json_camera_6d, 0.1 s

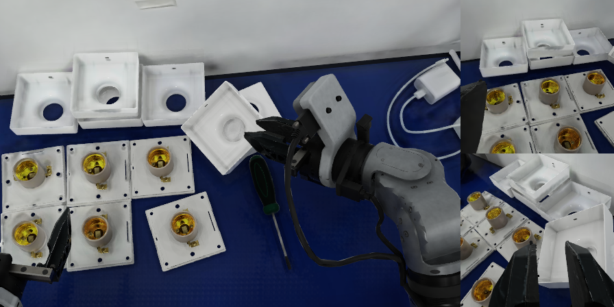R 32 -25 635, -80 -30 52, 58 -62 53, 17. L -208 60 575, 13 -75 65, 99 11 -7, 80. Camera 727, 0 -38 -92
{"right": {"position": [0.032, -0.025, 0.635], "rotation": [-0.162, -0.720, -0.675, 0.577, -0.624, 0.527], "gripper": 0.017}, "left": {"position": [-0.208, 0.060, 0.575], "rotation": [0.017, -0.649, -0.760, 0.992, 0.108, -0.070], "gripper": 0.080}}

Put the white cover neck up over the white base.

{"right": {"position": [0.034, -0.026, 0.646], "rotation": [-0.296, -0.659, -0.691, 0.665, -0.661, 0.347], "gripper": 0.021}, "left": {"position": [-0.209, 0.060, 0.575], "rotation": [0.017, -0.649, -0.760, 0.992, 0.108, -0.070], "gripper": 0.080}}
